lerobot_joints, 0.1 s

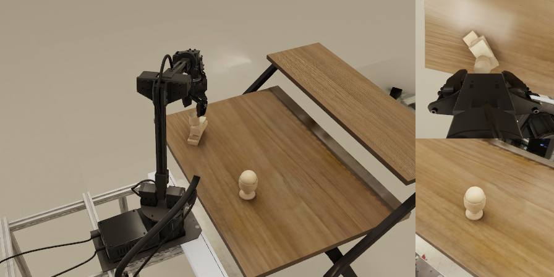R joints 54 11 6 1 73 39, 202 265 115, -1 -1 -100, 24 -97 1, 50. Camera -220 -685 869, 34 69 -64, 90 -44 0
{"j1.pos": 54.3, "j2.pos": 10.7, "j3.pos": 6.1, "j4.pos": 0.6, "j5.pos": 73.1, "j6.pos": 39.3, "grip.pos": 100}

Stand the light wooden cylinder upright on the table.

{"j1.pos": 54.7, "j2.pos": 10.4, "j3.pos": 5.8, "j4.pos": 0.6, "j5.pos": 72.8, "j6.pos": 39.8, "grip.pos": 100}
